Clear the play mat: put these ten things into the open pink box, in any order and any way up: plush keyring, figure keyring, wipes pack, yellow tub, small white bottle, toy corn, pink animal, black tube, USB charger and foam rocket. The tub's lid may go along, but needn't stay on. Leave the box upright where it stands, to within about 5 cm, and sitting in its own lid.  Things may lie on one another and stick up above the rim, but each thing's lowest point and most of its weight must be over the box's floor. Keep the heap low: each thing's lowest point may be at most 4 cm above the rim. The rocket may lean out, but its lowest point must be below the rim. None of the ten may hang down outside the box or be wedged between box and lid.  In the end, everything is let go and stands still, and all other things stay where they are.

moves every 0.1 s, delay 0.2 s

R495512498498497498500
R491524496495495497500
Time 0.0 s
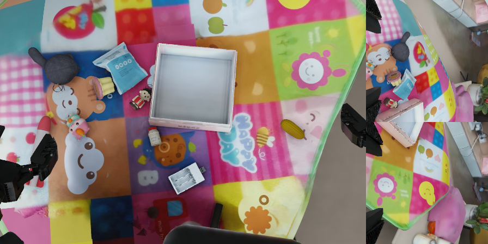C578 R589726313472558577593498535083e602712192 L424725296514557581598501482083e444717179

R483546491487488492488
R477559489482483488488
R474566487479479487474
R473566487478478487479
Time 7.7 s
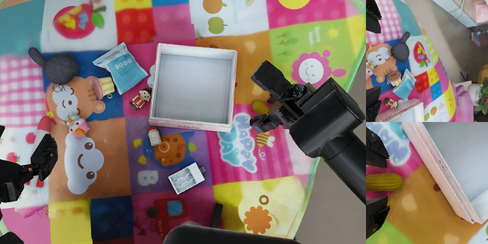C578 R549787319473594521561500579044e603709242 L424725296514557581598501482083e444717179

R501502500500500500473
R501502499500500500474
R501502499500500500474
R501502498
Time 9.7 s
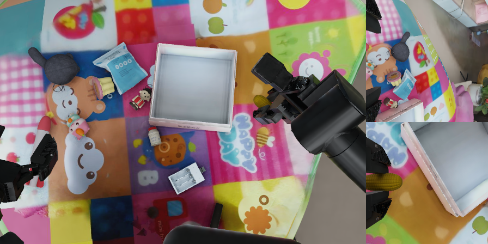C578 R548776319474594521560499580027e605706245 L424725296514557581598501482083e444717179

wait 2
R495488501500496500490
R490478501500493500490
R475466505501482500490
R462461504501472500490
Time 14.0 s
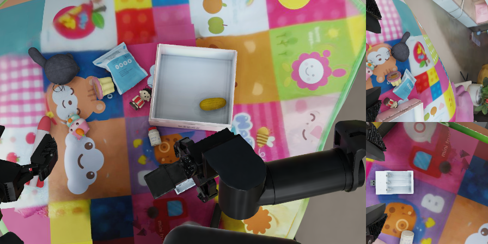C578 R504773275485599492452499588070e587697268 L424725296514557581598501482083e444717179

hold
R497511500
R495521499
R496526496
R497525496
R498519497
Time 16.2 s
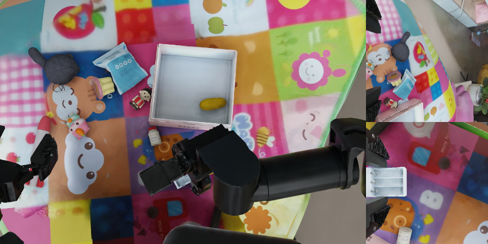C578 R502774277485599492451500587048e586695270 L424725296514557581598501482083e444717179

R503481518500495500490
R506473543501492501490
R508471558501489501490
R512478574502488500490
R512485575502487500490
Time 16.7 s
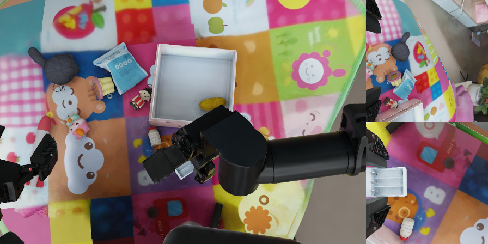C578 R504765289486598489441501580048e588688275 L424725296514557581598501482083e444717179

R515496576501487500490
R515502576501487500490
R514514571501488499490
R513523566500489499490
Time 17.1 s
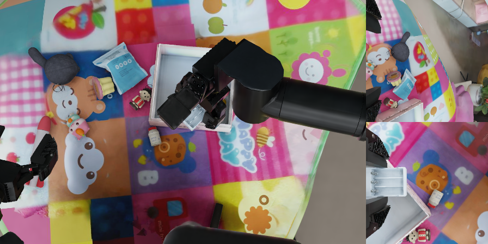C578 R508763317488598487425499566048e584680280 L424725296514557581598501482083e444717179

R511533544500494499490
R510538527500497499490
R509534511
R507527503
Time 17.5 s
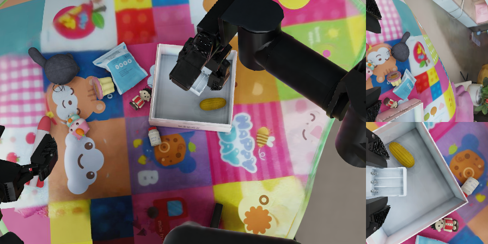C578 R510774335489598487417498556048e567678282 L424725296514557581598501482083e444717179

R505520502
R503516500
R503509501499500499514
R500503500498500500513
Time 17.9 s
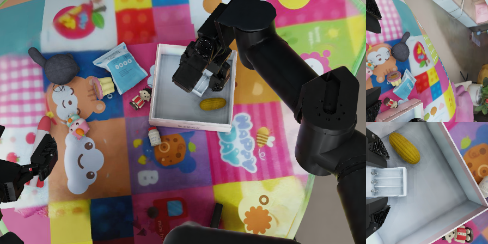C578 R511782336490599488418498557048e555680280 L424725296514557581598501482083e444717179

R499500501498500500511
R499500502499499500506
hold
hold
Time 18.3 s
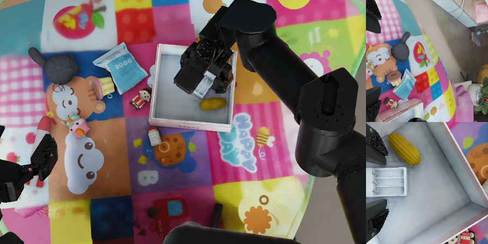C578 R512783336490599488418498557060e555681279 L424725296514557581598501482083e444717179

hold
R500489502500500500500
R501478503
R502463503
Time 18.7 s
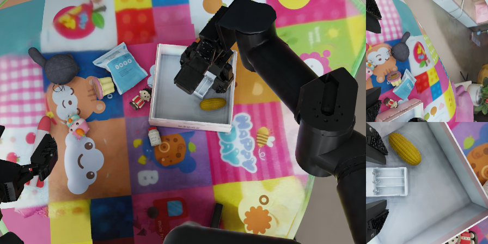C578 R512782336490599487418499557060e559680280 L424725296514557581598501482083e444717179

R500455500501498501500
R501461478503494501500
R501470455504491500500
R501485433504488499492
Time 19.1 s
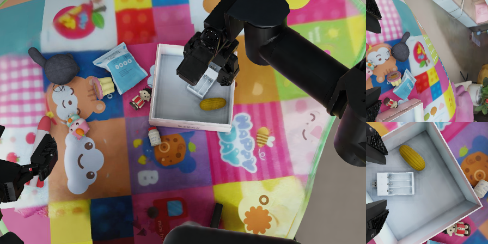C578 R514767336490599490417498556060e576677282 L424725296514557581598501482083e444717179

R499493423504487499492
R500502421503488498487
R501506423503489498491
R502508424503489499489
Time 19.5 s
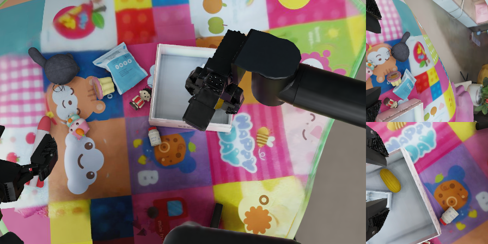C578 R516763310495600495410497544052e595679278 L424725296514557581598501482083e444717179

R503510423502490499492
R504511423502492499495
R504512423501492499500
R505513424500493499500
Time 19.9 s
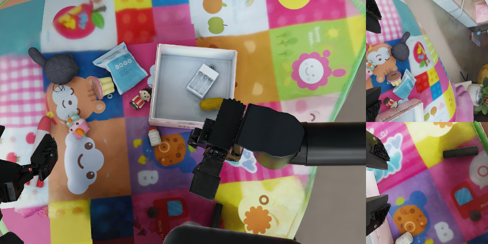C578 R517766282497600501405497532042e602685271 L424725296514557581598501482083e444717179

R505513427500495499500
R504510441499497499500
R502508454498498499500e493512493
R501504479e495504499
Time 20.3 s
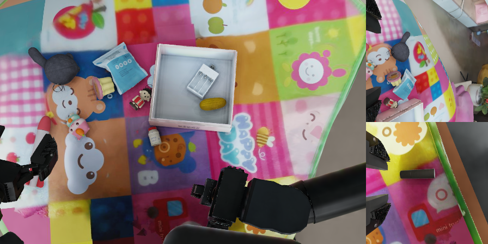C578 R519771256498600502403498525042e602693265 L424725296514557581598501482083e444717179

R501501491
hold
hold
hold
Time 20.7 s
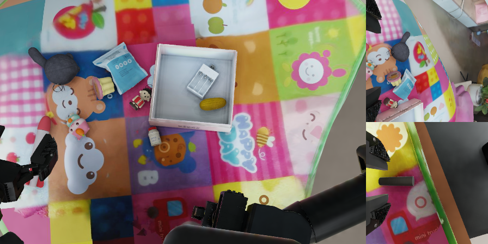C578 R519771251499600502403498525042e601695263 L424725296514557581598501482083e444717179

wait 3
R501512500
R501525500
R502530499
R502528497
R501521498
R501516497
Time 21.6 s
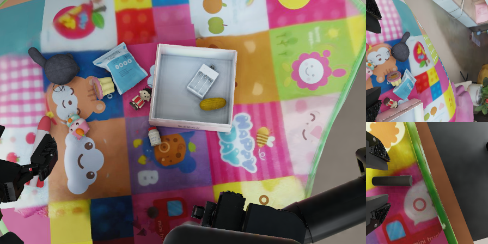C578 R519781251498600502403498525042e601697262 L424725296514557581598501482083e444717179

R500508498500500500460
R501504498500500500460
R500502499500500500468
R500503500500500500482
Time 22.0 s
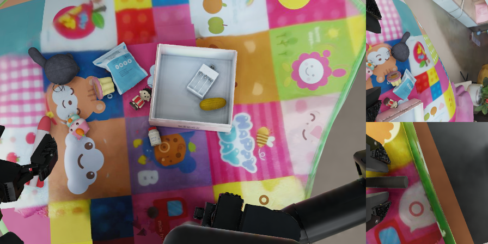C578 R520784251499600502403498525019e600698261 L424725296514557581598501482083e444717179

R500502500500500500482
R500502500500500500482
R500503500
R500503500
R500502500
R500502500
R500503500
R500503500
R500502500
R500502500
R500503500
R500491500
R500479500
R498471505500501501490
R498470511500503501490
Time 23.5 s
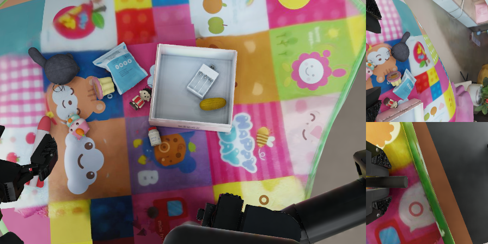C578 R520781250500600502403499524019e600697262 L424725296514557581598501482083e444717179

R499481509
R499493504
hold
hold
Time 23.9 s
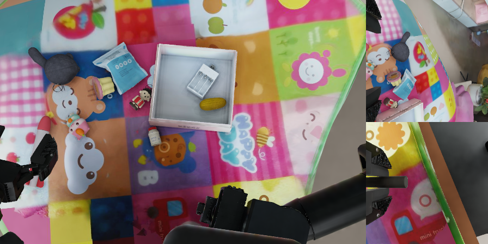C578 R519773253498600502404498527019e601694264 L424725296514557581598501482083e444717179

R500492509500502500490
R499483519500504500490
R496475543501508501490
R494473559501512501490
R494478573502514500490
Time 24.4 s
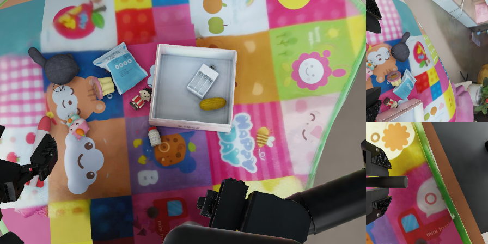C578 R519768259499600500405499532019e602692266 L424725296514557581598501482083e444717179

R494484575502515500490
R494490575501515501490
R493494575501515501490
R494499576501515500490
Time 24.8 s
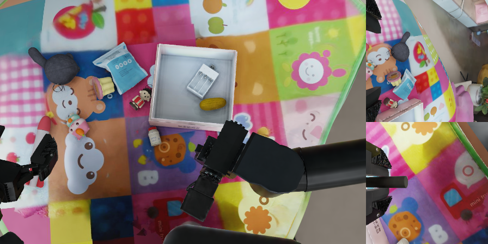C578 R517762287499600501413499550019e599687272 L424725296514557581598501482083e444717179

R494502574501515500490
R496508572501515500490
R497513569501514500490
R499518554501512499490
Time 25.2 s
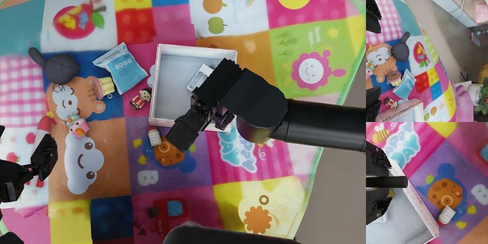C578 R514763315499600502425498566019e590684277 L424725296514557581598501482083e444717179

R500520542500509499490
R500521525500505500490
R501519517500504500490
R500516506
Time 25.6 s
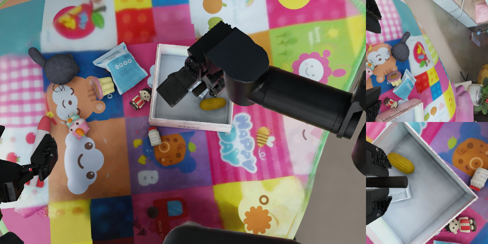C578 R513771333500600503433498575019e579684279 L424725296514557581598501482083e444717179

R499514501
R500508499500500500514
R500503498500500500513
R498500499500500500511
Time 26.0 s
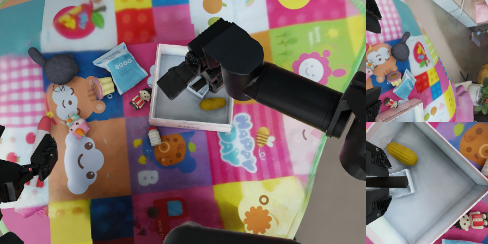C578 R514775334500600502435498576020e575685279 L424725296514557581598501482083e444717179

R500501500500500500505
hold
hold
hold
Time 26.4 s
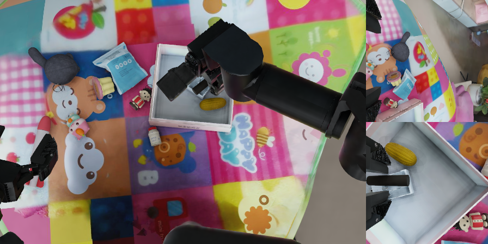C578 R514775334500600502435498576031e576685279 L424725296514557581598501482083e442717180

R500491500 L506509508498502502500
R500482500 L512519515497505503500
R510470500 L521532526490514509500
R521463499 L525540532484522515500
R539464496501500501519 L526539534482526519494
R548468492501499501519 L525538531482526519494
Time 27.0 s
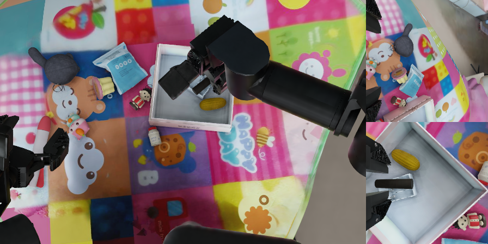C578 R518766333501600502435499576031e584682279 L431737304519569569593509465083e431713189

R556473490500500500532 L523536531482527520491
R554475489500500501523 L522535531481527520494
R556476489500500501530 L522537534482526519500
R558478489500499500521 L523538537484525519500
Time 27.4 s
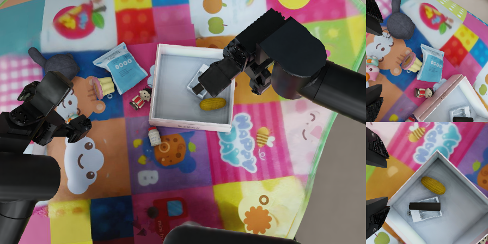C578 R540755330500600503435498576060e604677274 L441753315519590540570516430074e413703216

R558478490500499500516 L518531531489516514500
R557479490500500500508 L515521525495509508500
R556479491 L506511513498503503500
R554479490 L503503504
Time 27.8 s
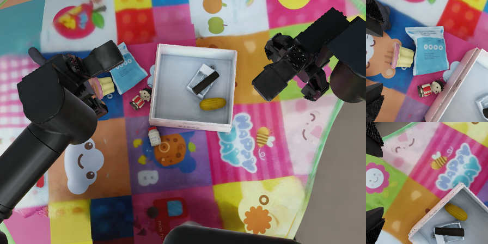C578 R564747326500600502435499576082e623669264 L448766327509597521548514413074e415695240

R541482493
R529486496
R512493498
R505497501
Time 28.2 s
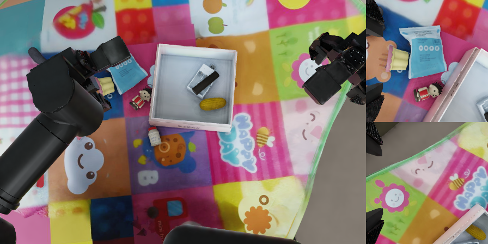C578 R581740323500600502435499576083e633662255 L449767328509598520547514413074e417694243

R499499501
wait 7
L500510502
L501519504
L503526504
